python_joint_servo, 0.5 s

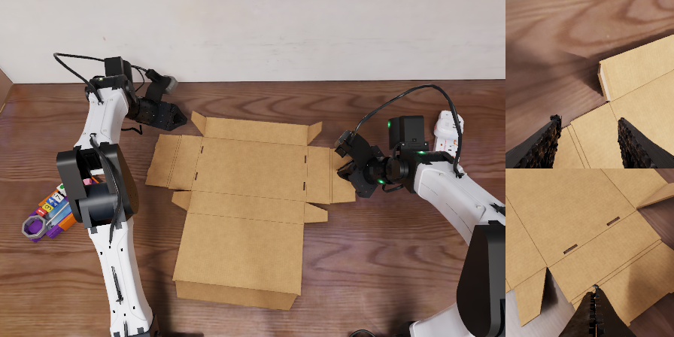R joints 2 95 60 -27 -30 -43, 380 -164 104, 39 48 -78, 78 -63 0, 0. L joints 9 144 128 -56 37 29, 563 249 79, 36 -53 -77, -50 -81 32, 44. Camera -13 41 818, 50 1 -87, 0 -100 -1
right.servo_j([0.026, 1.662, 1.040, -0.465, -0.517, -0.755])
right.gripper.move(0.000)
left.servo_j([0.152, 2.512, 2.240, -0.983, 0.640, 0.503])
left.gripper.move(0.044)

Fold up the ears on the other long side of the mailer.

right.servo_j([0.020, 1.445, 0.762, -0.478, -0.503, -0.807])
left.servo_j([0.145, 2.549, 2.303, -1.001, 0.686, 0.280])
